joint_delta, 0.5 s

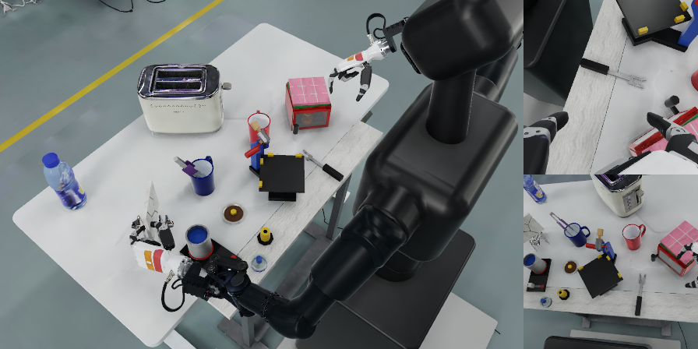R joints 24 -74 45 98 -70 19 9, 343 -278 200, -17 62 -77, 96 27 0, 74, tips -15 85 204, -18 180 213, -23 117 143, -43 121 142, -62 127 142. L joints -12 19 -70 -57 52 19 -19, 504 379 131, 76 -65 0, 65 76 0, 9, tips 1 131 181, 6 167 181, 14 135 130, 34 139 128, 53 146 128. Camera -84 644 1135, 37 -46 -81, -78 -63 0

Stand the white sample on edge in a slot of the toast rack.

R500500500500500500500498t500500500i500500500 L496490500522501493483491t500500500i500501500l500500500
